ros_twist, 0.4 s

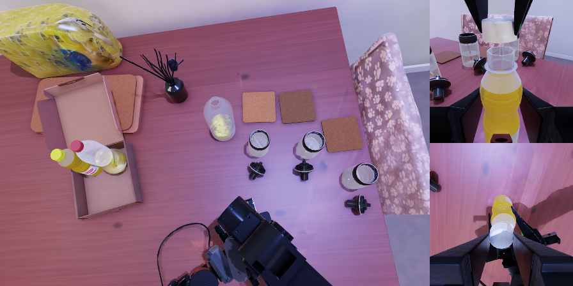R 248 -33 179, -1 0 -100, -96 -29 1, 29. L 245 -30 100, 59 -80 -13, -80 -59 0, 41. Camera 298 -5 851, 25 12 -96, 1 -99 -12

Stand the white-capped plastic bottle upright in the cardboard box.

right_twist: {linear: {x: -0.014, y: 0.013, z: 0.000}, angular: {x: 0.00, y: -0.02, z: 0.06}}
right_gripper: {position: 0.000}
left_twist: {linear: {x: -0.002, y: -0.002, z: 0.005}, angular: {x: -0.02, y: -0.01, z: 0.00}}
left_gripper: {position: 0.000}
